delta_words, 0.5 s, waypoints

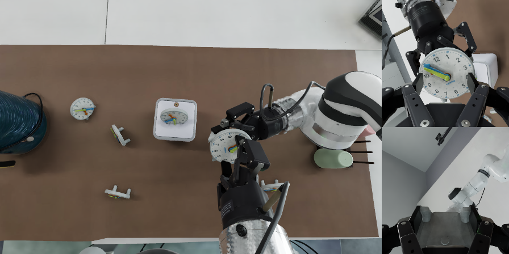R 65 422 20, -91 -19 -37, 18 62 -76, 69. L 94 387 1, 5 74 67, -28 65 -71, 72. Camera 765, 1 99 14, 100 -1 0

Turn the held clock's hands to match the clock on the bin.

R right 0 close 21 L down 1 near 2 tipaway 0 open 13
